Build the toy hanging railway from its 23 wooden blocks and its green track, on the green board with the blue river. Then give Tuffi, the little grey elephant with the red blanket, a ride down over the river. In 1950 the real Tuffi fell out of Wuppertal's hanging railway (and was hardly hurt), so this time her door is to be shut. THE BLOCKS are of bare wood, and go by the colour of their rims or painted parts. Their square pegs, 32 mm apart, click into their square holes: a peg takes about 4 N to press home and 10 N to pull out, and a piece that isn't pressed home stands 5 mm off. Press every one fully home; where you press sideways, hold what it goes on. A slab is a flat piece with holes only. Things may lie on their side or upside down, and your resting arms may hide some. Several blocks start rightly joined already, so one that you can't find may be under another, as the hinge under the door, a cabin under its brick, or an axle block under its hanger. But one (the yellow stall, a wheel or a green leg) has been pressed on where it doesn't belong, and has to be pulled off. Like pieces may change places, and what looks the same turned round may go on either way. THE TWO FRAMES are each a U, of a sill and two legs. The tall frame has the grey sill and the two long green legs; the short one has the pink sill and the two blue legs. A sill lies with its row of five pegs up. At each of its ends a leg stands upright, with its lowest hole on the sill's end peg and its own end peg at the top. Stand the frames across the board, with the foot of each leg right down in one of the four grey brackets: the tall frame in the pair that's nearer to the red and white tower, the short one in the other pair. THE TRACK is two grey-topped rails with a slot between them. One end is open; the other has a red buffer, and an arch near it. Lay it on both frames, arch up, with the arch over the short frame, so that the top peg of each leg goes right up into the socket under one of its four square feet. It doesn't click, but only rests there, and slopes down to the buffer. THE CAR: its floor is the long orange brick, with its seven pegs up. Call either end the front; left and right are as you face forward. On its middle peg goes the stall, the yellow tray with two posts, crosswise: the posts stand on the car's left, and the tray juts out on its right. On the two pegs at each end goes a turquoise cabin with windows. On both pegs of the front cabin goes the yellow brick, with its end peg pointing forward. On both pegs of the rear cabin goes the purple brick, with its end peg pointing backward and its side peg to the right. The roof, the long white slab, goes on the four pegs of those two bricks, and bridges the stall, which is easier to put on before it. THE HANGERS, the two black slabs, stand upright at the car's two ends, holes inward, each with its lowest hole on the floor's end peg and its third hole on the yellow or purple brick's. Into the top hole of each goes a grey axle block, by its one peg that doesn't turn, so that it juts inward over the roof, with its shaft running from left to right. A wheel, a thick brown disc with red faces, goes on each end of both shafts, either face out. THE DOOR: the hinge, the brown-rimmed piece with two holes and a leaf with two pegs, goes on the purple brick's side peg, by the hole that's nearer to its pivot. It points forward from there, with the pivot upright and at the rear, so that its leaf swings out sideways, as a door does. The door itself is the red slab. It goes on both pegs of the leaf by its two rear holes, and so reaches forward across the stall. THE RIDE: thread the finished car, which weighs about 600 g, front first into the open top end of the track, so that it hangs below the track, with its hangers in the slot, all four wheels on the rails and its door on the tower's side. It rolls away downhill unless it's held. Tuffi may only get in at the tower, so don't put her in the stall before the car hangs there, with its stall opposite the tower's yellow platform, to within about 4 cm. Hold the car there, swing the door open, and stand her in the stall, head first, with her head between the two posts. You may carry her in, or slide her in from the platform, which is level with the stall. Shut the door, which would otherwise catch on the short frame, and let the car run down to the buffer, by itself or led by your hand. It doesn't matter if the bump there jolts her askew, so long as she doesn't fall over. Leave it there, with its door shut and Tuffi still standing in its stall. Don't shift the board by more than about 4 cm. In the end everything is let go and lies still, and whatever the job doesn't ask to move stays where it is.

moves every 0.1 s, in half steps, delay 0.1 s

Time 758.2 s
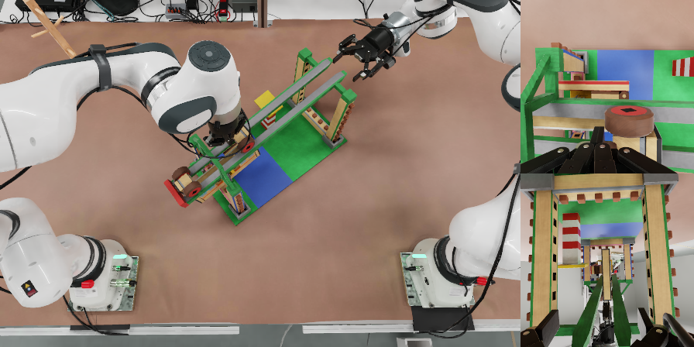C569 R559700408424524439562500422087e648638345 L474695345500600505577496563000e382590276

L498482476492504494500
L504466480494504494500
L510442486494504494500
L512424486492506496500
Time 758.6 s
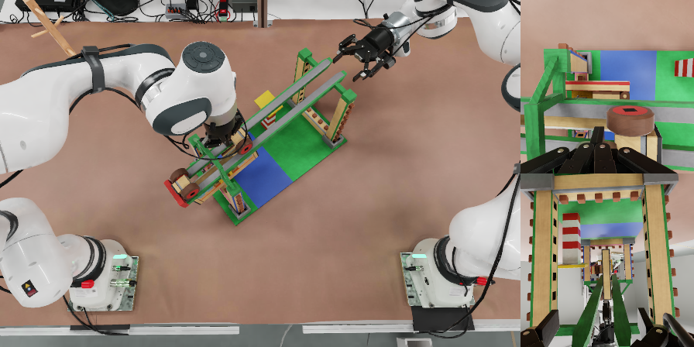C569 R559700408424524439562500422087e648638345 L473694344501600506577496563000e380590274

L512406496492506496500
L514398506492506496500
L516414508490506496500
L516426510490506496529
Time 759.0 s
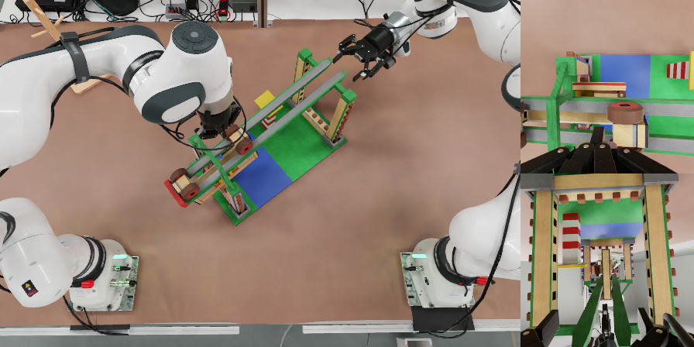C569 R559700408424524439562500422087e648638345 L472682345501600506577495563000e377589272

L516440510490506498529
L516448508490506498528
R500502498 L518464502490506498517
R500502498 L520470502490506496534
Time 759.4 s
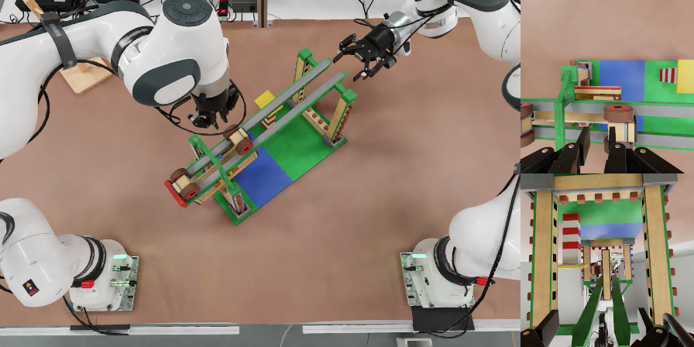C569 R559700408424525439562499422087e648638345 L471673348501600507577495564026e377589272

L520476500490506496529
L520476502490506498529
L520478500488506498520
L520482498488506498508
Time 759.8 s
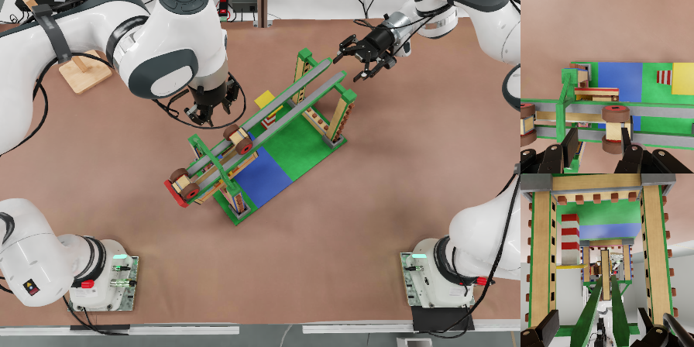C569 R559700408425525439563499422087e648638344 L471669349501600507577495564053e376589272

L522484500490508496529
L522486502490508496529
L522484502490508496528
L522486500488506498517
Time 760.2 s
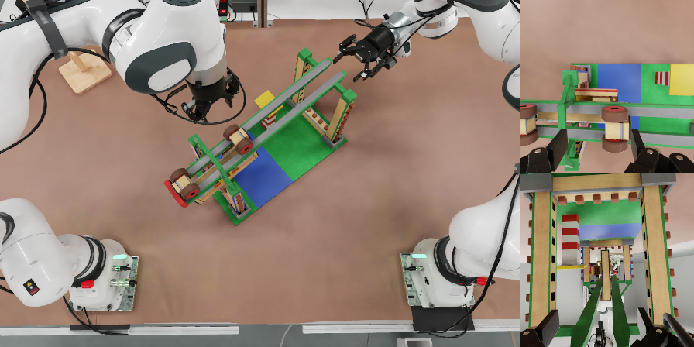C569 R559700408425525439562499422087e648638344 L470667350501600507577494564075e376589272

L522490498488506498505
L524494496488506498500
L526498496488506498500
L526500496488506498500
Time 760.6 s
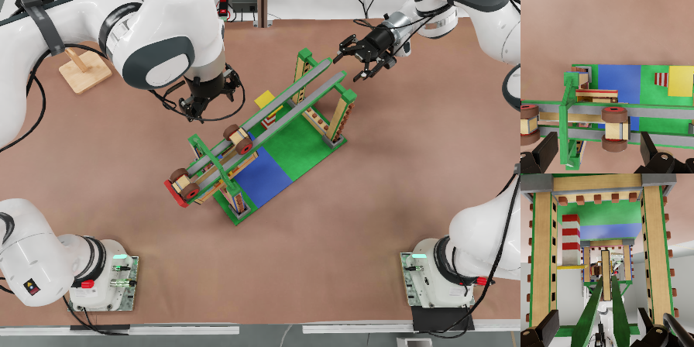C569 R559701408424525439562499422087e648638344 L470665351501600507577495564086e377589272

L526502496488508496500
L524502498492506498500
L518500500494504498500
L510500498
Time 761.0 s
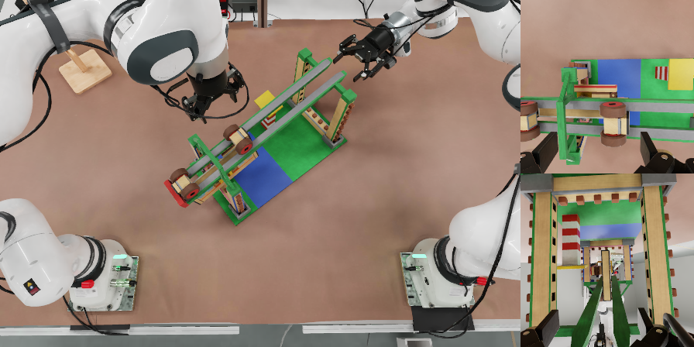C569 R559701408424525439562499422087e648638344 L472665351502600503578496562086e378590274

L504496496
L498496496
L496496496
L496498496
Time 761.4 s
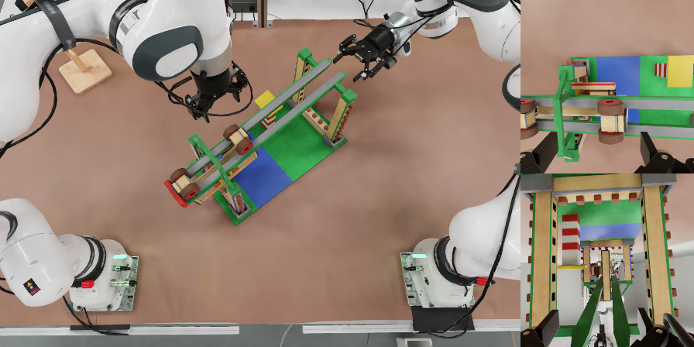C569 R559701408424525439562499422087e648638344 L473665351502600501579497562086e380590275

L496498494
L496498494
L496498496
L494498496
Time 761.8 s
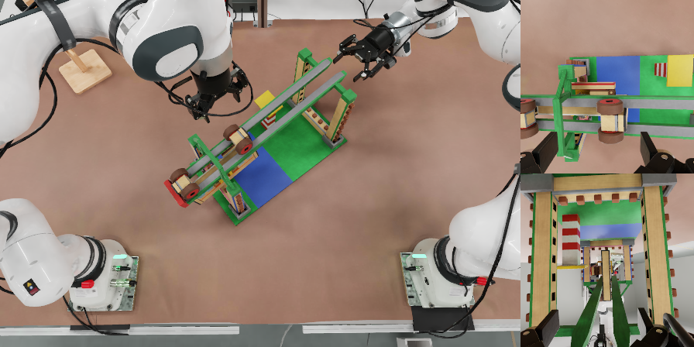C569 R559701408424525439562499422087e648638344 L474665351502600501579497562086e380590275

L494500496
L494500496
L496502496
L496504498
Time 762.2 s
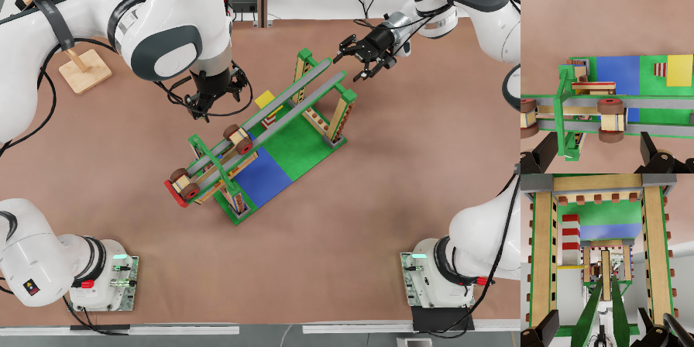C569 R559701408424525439562499422087e648638344 L473665351503600502579497562086e380590275

L498504498
hold
hold
hold
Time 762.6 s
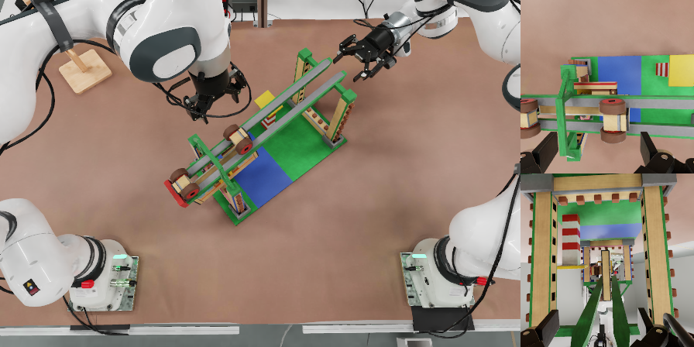C569 R559701408424525439562499422087e648638344 L473665350502600501579497562086e379590274

hold
hold
hold
hold
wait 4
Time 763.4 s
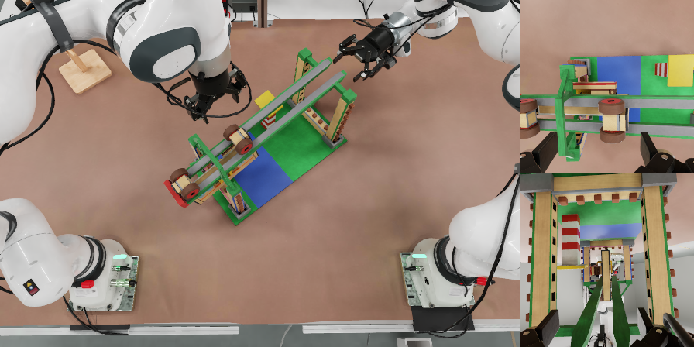C569 R559701408424525439562499422087e648638344 L473665350503600502579497562086e379590274

hold
hold
hold
hold
